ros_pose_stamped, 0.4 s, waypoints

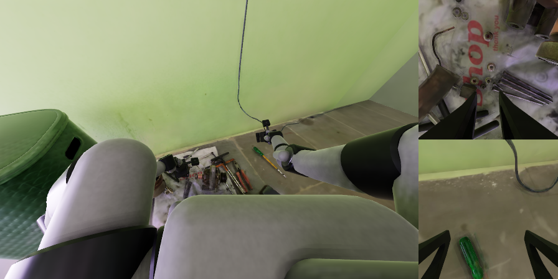R 688 -339 153, 73 -13 -67, 3 -98 22, 89. L 421 202 82, 9 -24 -97, -95 -30 -1, 25. Base. Camera 61 61 750, 70 0 -71, 0 -100 0
right_pose: {position: {x: 0.6881, y: -0.3393, z: 0.1531}, orientation: {x: 0.913, y: 0.055, z: 0.394, w: 0.096}}
right_gripper: {position: 0.0892}
left_pose: {position: {x: 0.4213, y: 0.2020, z: 0.0817}, orientation: {x: 0.800, y: -0.586, z: 0.107, w: 0.074}}
left_gripper: {position: 0.0253}
base: {forward: 0.0000, left: 0.0000, turn_left: 0.000}

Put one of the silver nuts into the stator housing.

right_pose: {position: {x: 0.6891, y: -0.3389, z: 0.1543}, orientation: {x: 0.912, y: 0.056, z: 0.394, w: 0.096}}
left_pose: {position: {x: 0.4254, y: 0.1932, z: 0.0648}, orientation: {x: 0.797, y: -0.588, z: 0.112, w: 0.078}}
